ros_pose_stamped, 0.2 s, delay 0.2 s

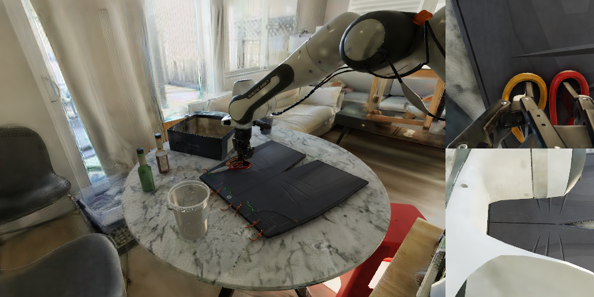R 725 -48 29, -1 0 -100, -99 15 1, 37. Camera 112 516 515, 72 -53 -45, -61 -79 -3
pose: {position: {x: 0.7247, y: -0.0480, z: 0.0293}, orientation: {x: 0.653, y: -0.757, z: -0.004, w: 0.002}}
gripper: {position: 0.0367}

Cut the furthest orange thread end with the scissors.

pose: {position: {x: 0.7287, y: -0.0308, z: 0.0295}, orientation: {x: 0.649, y: -0.761, z: 0.000, w: 0.001}}
gripper: {position: 0.0365}
